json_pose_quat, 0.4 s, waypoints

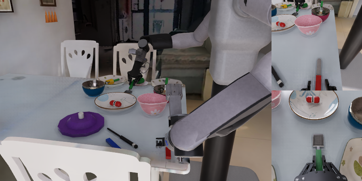R 459 -181 39, 14 66 -74, 98 -21 0, 16. L 226 347 22, 14 -76 -64, -98 -18 0, 39. Camera 218 936 431, 18 -92 -36, -98 -19 0
{"right": {"position": [0.459, -0.181, 0.039], "rotation": [0.225, -0.726, -0.587, -0.280], "gripper": 0.016}, "left": {"position": [0.226, 0.347, 0.022], "rotation": [0.272, 0.694, -0.581, 0.326], "gripper": 0.039}}

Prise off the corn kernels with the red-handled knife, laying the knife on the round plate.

{"right": {"rotation": [0.226, -0.725, -0.587, -0.280], "gripper": 0.000}, "left": {"position": [0.226, 0.347, 0.021], "rotation": [0.272, 0.694, -0.583, 0.323], "gripper": 0.000}}
